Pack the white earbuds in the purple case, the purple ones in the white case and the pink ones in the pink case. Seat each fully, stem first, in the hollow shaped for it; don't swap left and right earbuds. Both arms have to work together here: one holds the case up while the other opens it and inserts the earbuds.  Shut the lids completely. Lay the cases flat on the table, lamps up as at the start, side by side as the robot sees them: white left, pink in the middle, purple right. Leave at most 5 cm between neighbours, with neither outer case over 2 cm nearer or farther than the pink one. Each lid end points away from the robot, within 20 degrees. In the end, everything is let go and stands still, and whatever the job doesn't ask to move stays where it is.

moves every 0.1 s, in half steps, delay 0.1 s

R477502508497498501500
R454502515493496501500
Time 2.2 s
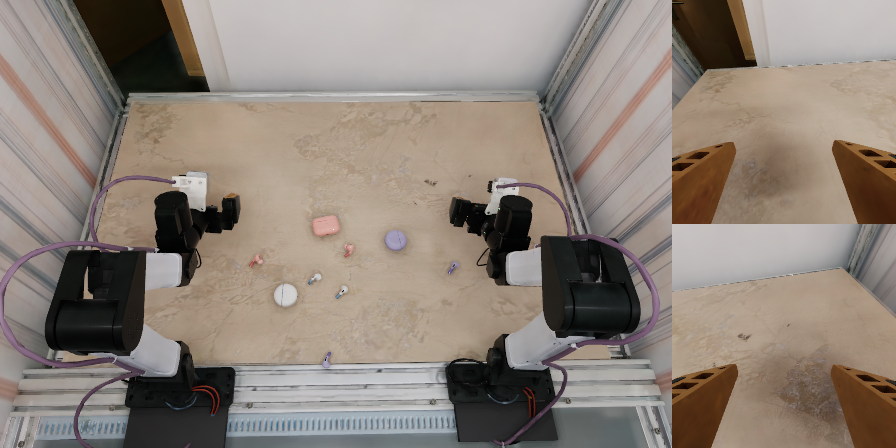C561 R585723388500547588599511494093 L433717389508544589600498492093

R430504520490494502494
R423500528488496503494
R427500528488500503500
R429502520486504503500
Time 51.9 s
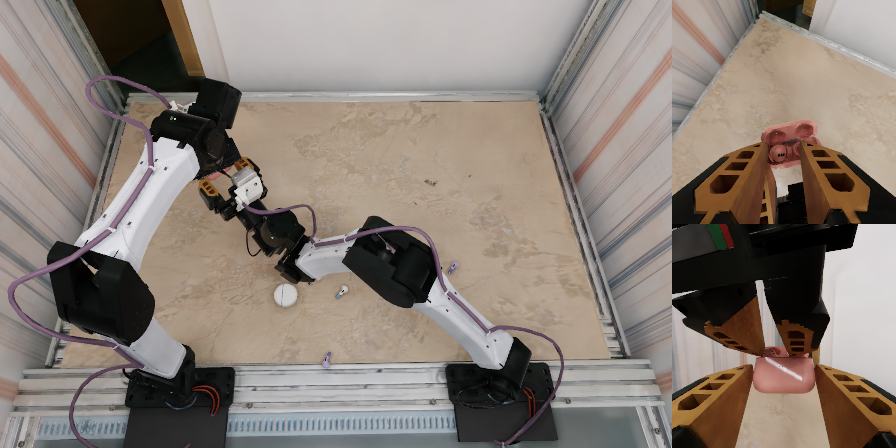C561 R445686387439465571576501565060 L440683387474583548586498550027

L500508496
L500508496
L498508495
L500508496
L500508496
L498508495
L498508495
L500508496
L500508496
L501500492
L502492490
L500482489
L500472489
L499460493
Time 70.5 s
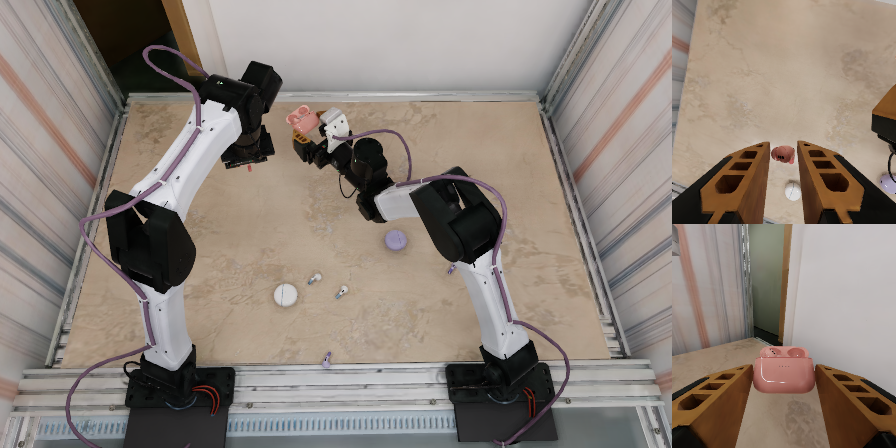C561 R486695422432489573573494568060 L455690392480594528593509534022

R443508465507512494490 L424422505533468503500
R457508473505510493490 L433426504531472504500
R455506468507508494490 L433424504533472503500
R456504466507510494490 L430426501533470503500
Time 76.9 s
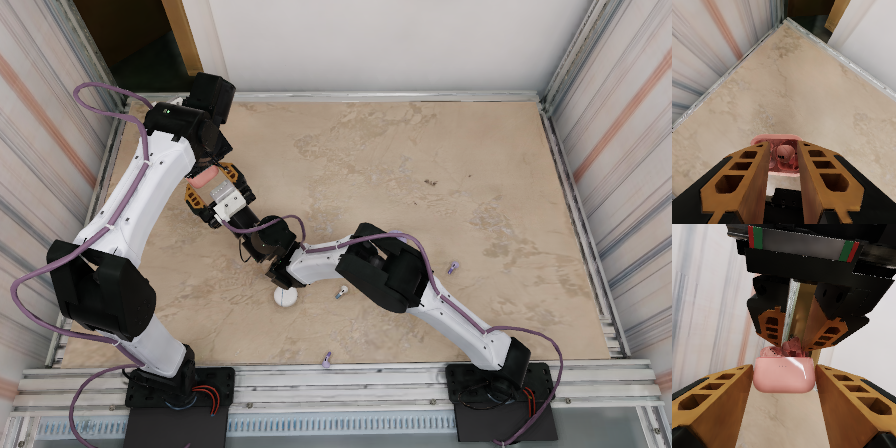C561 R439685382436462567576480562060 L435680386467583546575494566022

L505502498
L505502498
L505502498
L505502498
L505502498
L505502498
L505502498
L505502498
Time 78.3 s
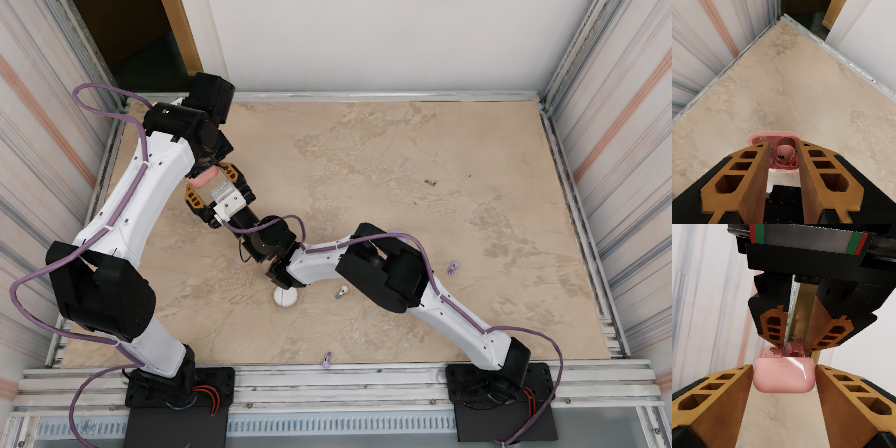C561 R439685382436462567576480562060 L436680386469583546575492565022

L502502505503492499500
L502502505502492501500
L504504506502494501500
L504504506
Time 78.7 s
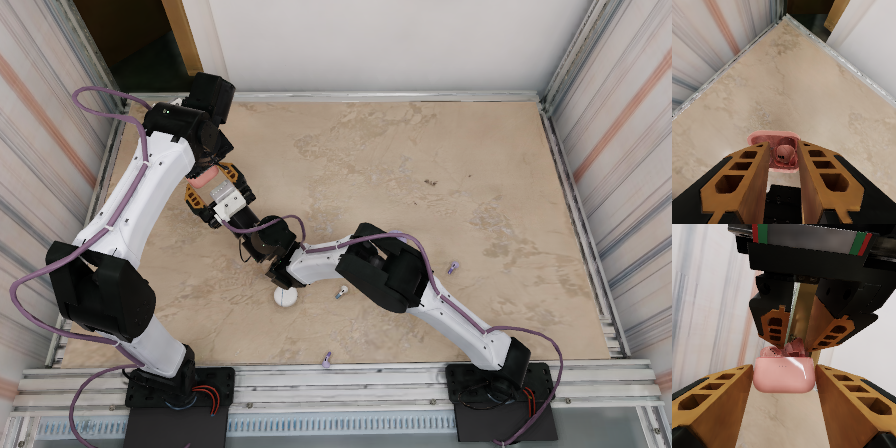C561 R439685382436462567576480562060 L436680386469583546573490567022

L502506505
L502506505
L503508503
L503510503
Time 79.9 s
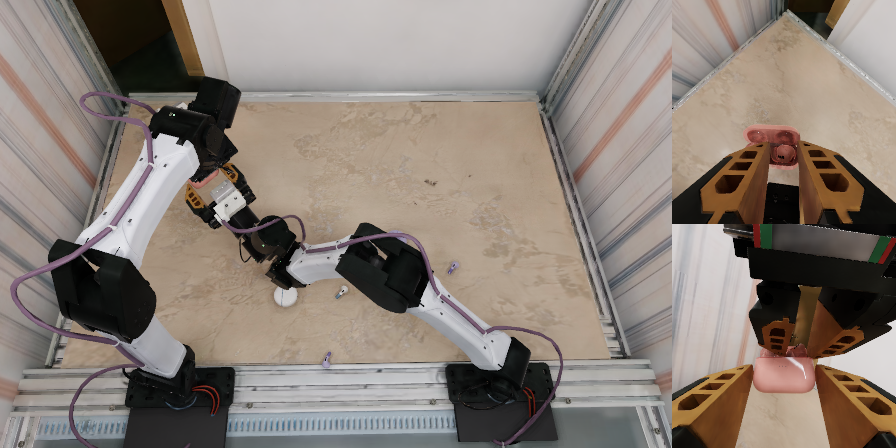C561 R439685382436462567576480561060 L438682386469584545573490568022

hold
hold
hold
hold
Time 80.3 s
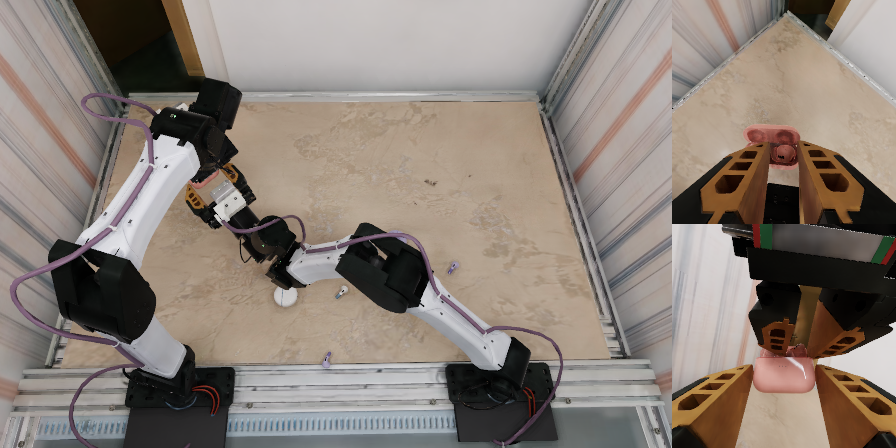C561 R439685382436463567576480561060 L438683385469583546572490568022

hold
hold
hold
hold
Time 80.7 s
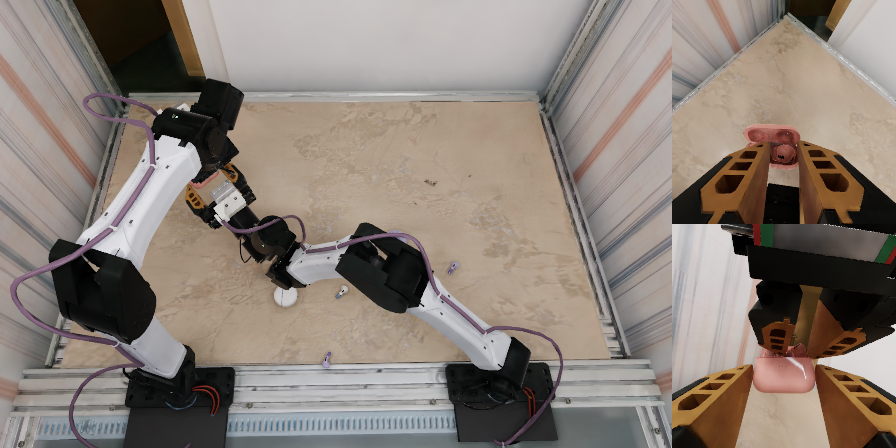C561 R439685382436463567576480561060 L438682385468583546573491568022

L500502500498500499514
hold
R502496501
R504496502 L496502498497498501491
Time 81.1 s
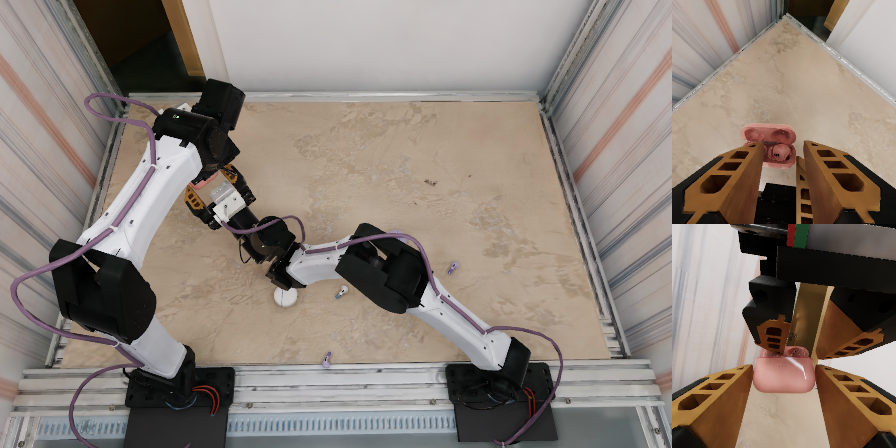C561 R439686381436463567576479562060 L438682386468583546573490568035

R504496502 L496502498497498501491
R502496501 L496502498497498501495
R503496499 L496502498
R503496499
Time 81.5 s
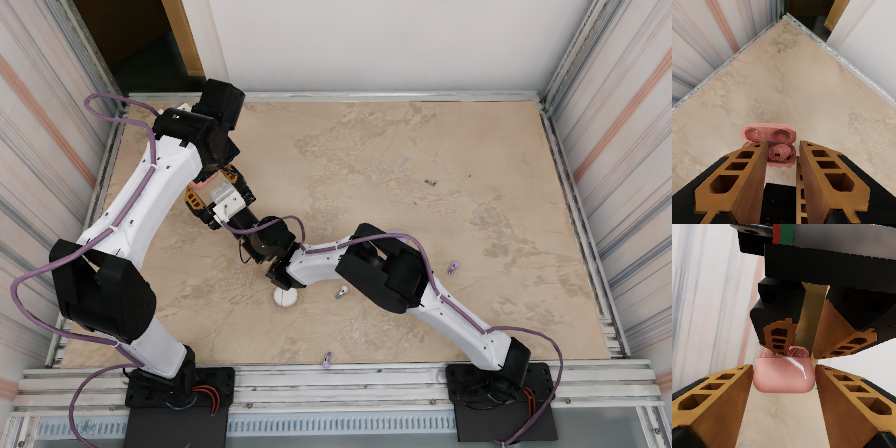C561 R439686381436463567576479562060 L438682385468583546573490568027

R502496501
R502496501
R502496501
R503496499
R502496501
R503496499
R502496501
R503496499
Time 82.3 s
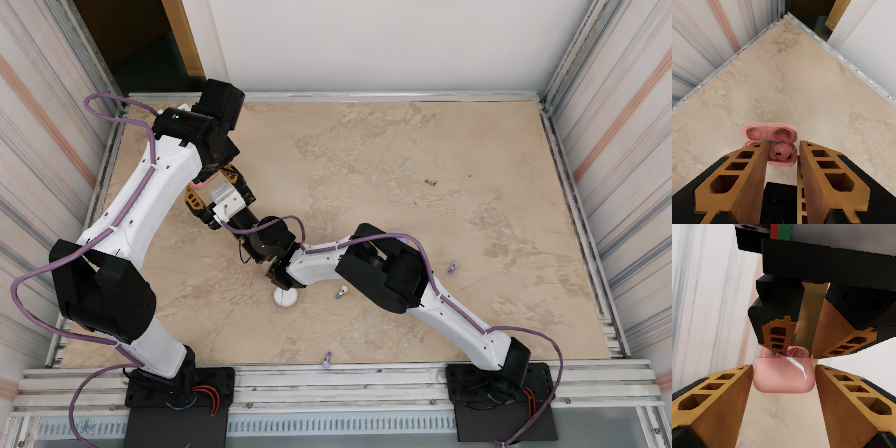C561 R439686381436463567576479562060 L438682385468583546572491568027

R503496499 L502496501
R503496499 L503488499
R503496499 L501480498
R503496499 L502474496
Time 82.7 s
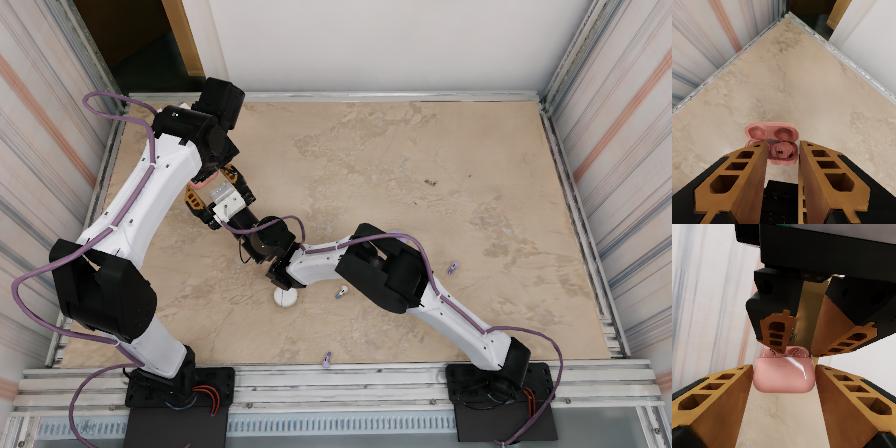C561 R439686381436463567576479562060 L438681385467583545572491569027

R502496501 L497466497
R503496499 L494460498
R503496499 L492456499
R501496498 L488456497
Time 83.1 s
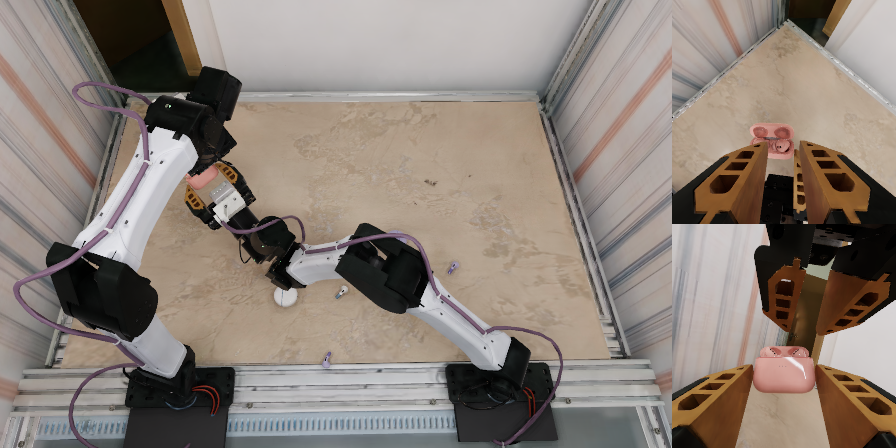C561 R439686381436463567576479562060 L438675385468583546572490568027

R511504515495502502490 L465476496497494501500
R522514531487506499490 L439494496495486502500
R535528550479512498490 L434506496493484501500
R549534569471516496490 L449506498496488500500
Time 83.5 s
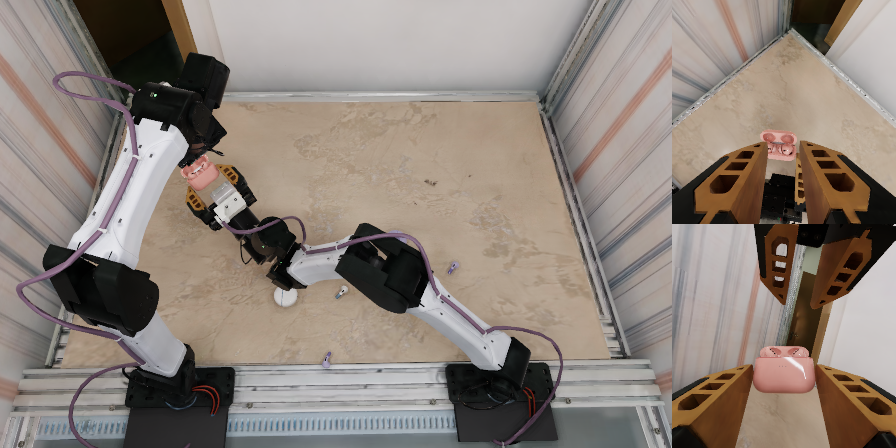C561 R439688382436465568576480562060 L433670385466582545568489572027

R552526572470518498490 L470504500497494501500
R556520572468520499490 L483502504
R559522566468520499490 L490502502
R555526559468520499490 L492502503
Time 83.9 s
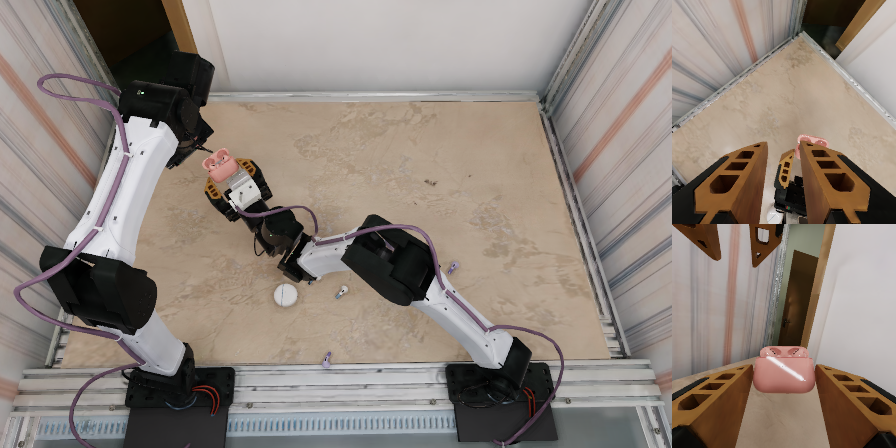C561 R448694393442477578581486557060 L428670384463583542565491575027

R562532559468522499490 L494502504
R566538559466524498490 L494502504
R567536557468524499490 L494502504
R572534555470526500490 L494502504
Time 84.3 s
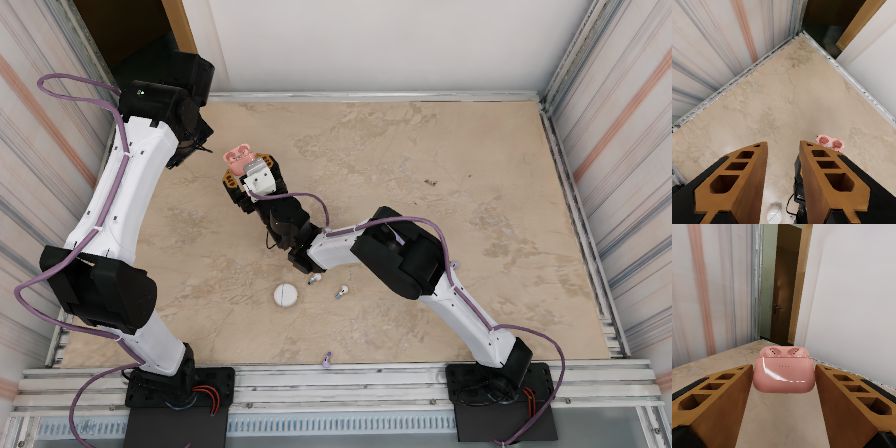C561 R457701400450489586586491550060 L428670384463583542565491575027

R578534551470526500490 L494502504
R578532546471526501490 L494502504
R581532544471528501490 L494500504
R585530541471530501490 L497500503
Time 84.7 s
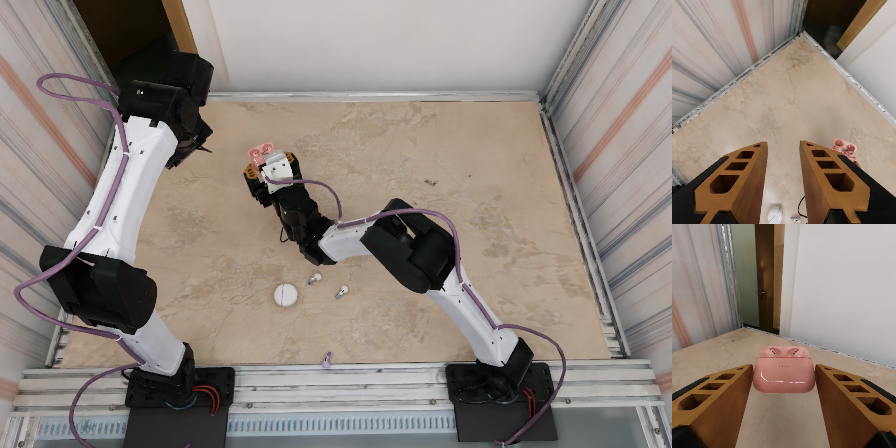C561 R468706407460501592591496540060 L428670384463583542565491575027

R585532536473530502490
R591530532474532500490
R594532529476532501490
R594532525476532501490
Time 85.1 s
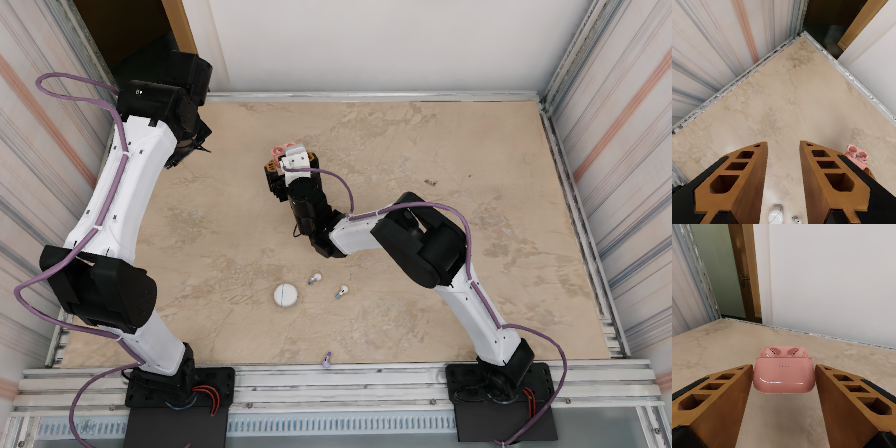C561 R480712411472512595596499528060 L427670384463583541565492575027

R597530522478534501490
R599528518478534501490
R594524514480534500490
R573516512485526500490
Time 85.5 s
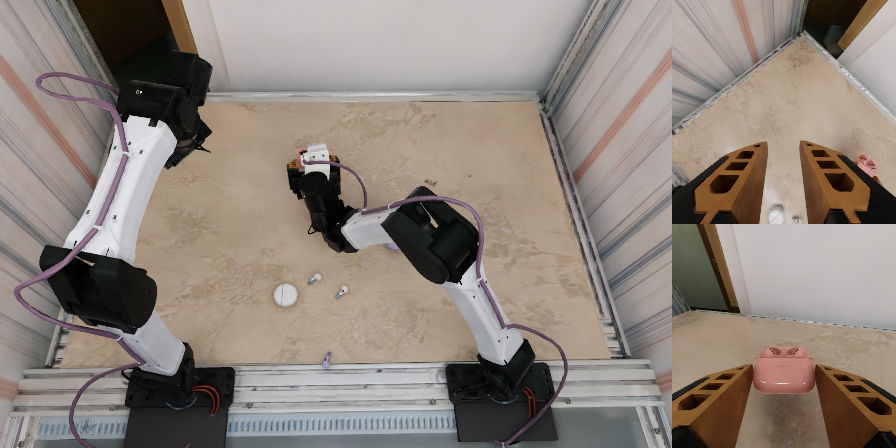C561 R493717414485522596599500515060 L427670384463583541565492575027

R560518508487522501490
R553522503489520500490
R549524502489520500490
R547520503492518499490
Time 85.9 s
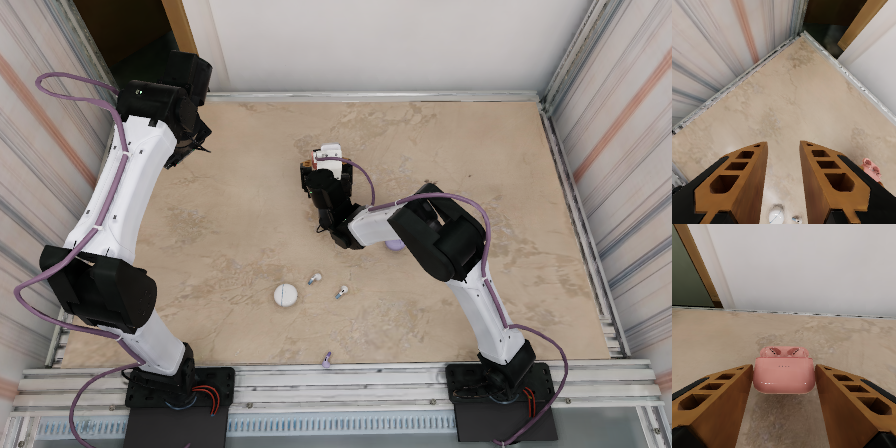C561 R498720414491526596600501509060 L427670384463583541565492575027

R544514504494516499490
R536516502496514500490
R530518502496512498490
R523518501498510499490
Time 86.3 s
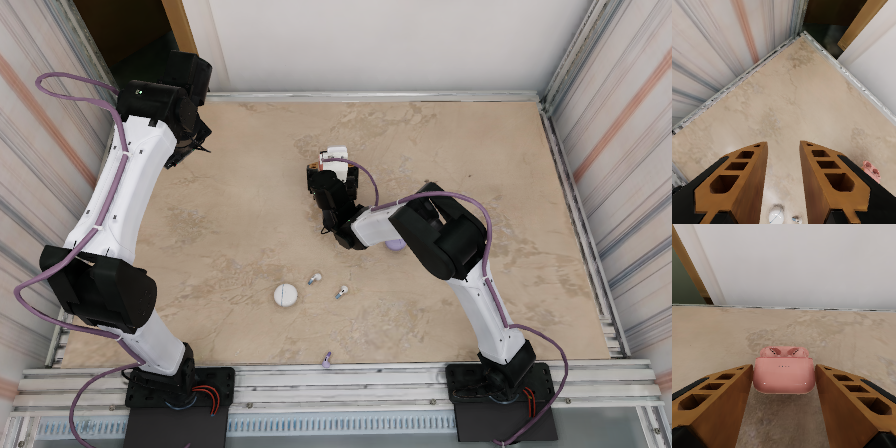C561 R502722414495528596600501505060 L427670384463583542565492575027

R521524502498510499490
R521526502498510499490
R520524504498510499490
R518524503498510499490
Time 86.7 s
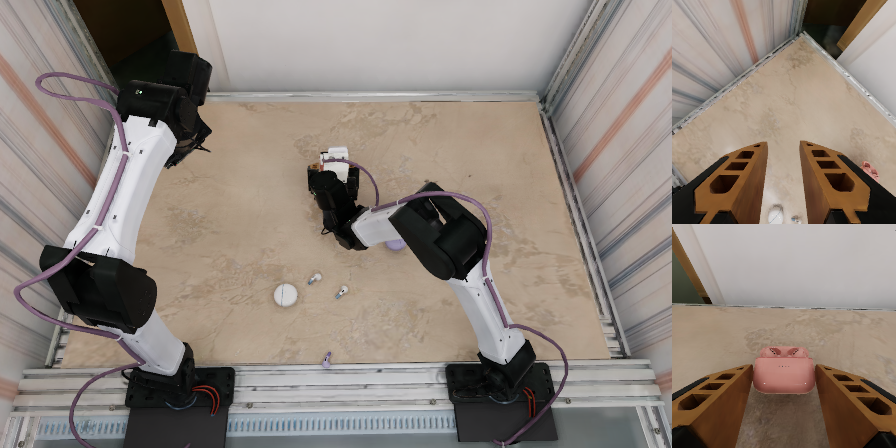C561 R502723414495528596600501505060 L427670385463583542565491575027

R518524503498508499490
R518524503498508499490
R518524503498508499490
R518524503498508499490
R518524503498508499490
R516524503498508499490
R513524501496506498490
R507522499
R505514498
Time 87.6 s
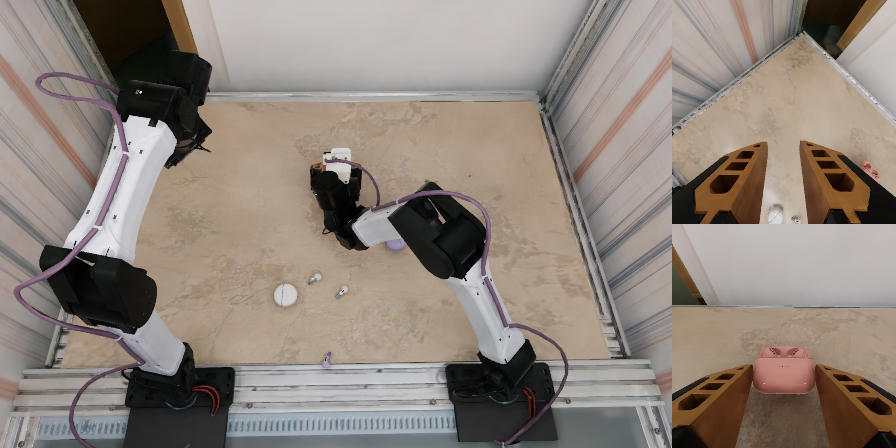C561 R504724415498528596600501502060 L427670385463583542565491575027

R503514497
R503514497
R503514499
R503514499
R503514499
R503514499
R503514499
R503514499
R503512499
R503508499
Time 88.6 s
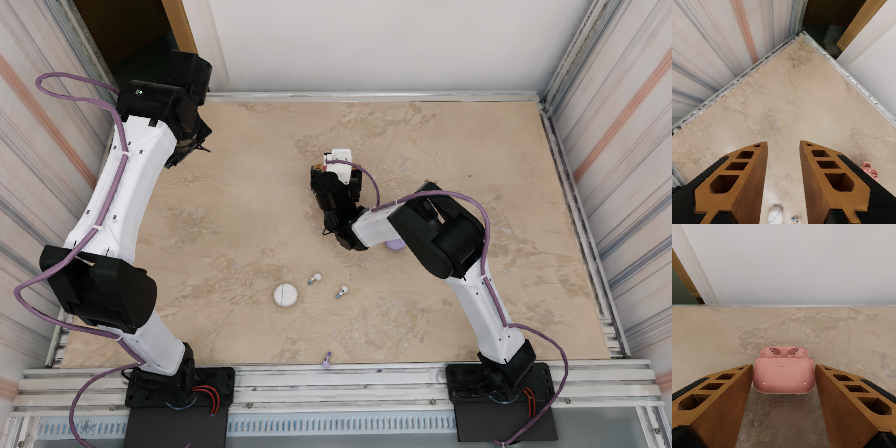C561 R504725415499529596600501501060 L427670385463583542565491575027

hold
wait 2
R502516494492500499490
R502528490486500498490
R501534483479500498490
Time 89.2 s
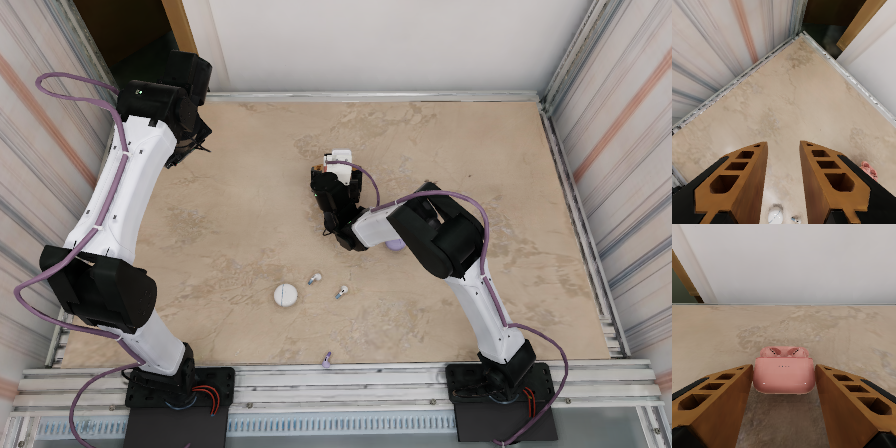C561 R504726414499530595600501501060 L427670385463583542565491575027

R498536480477500499490
R494526478477498499490
R490514478478496501490
R484504480481494503490
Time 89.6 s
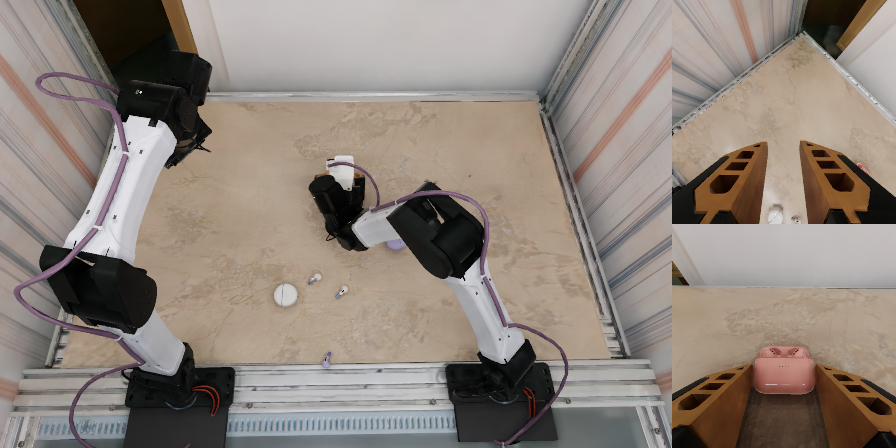C561 R507732412502539592600499498060 L427670385463583542565491575027

R480494481481494505490
R479492478479492504490
R481494472473490502490
R482496471473490502490
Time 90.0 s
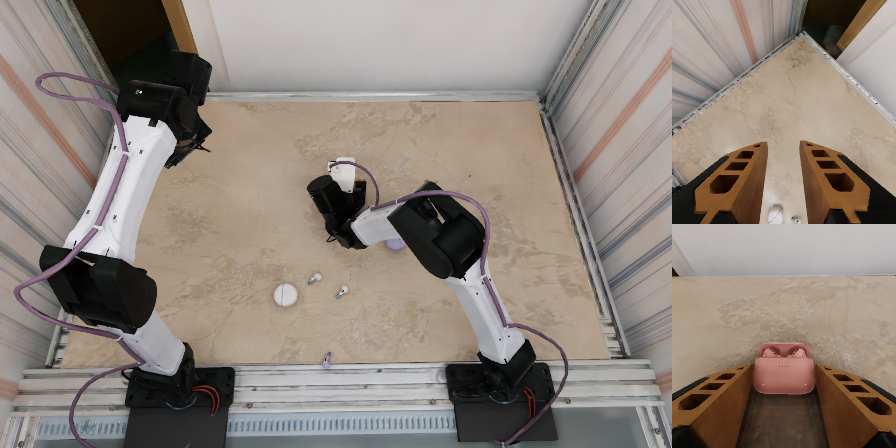C561 R507734410504545589600500496060 L427670385463583542565491575027

R482500471471490501490
R481500472476490501490
R483502473475488498490
R484506471474488500490
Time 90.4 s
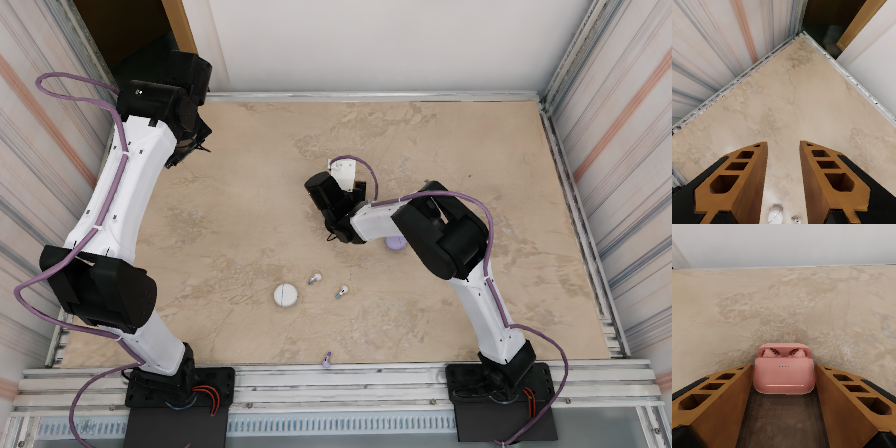C561 R507735409504551586600501495060 L427670385463583542565491575027

R483504473474488500490
R482506471476488501490
R482506471476488501490
R485508470476488501490
